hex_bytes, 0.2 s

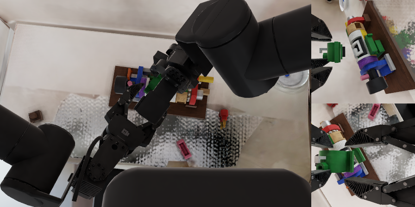R 22 702 210, -13 99 10, -80 -17 58, 44. L -10 695 164, 44 49 75, -80 -17 58, 58. Camera 855, 0 98 21, 100 0 0

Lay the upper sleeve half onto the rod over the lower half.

800800800800800800FFF7F87F786680080080075D
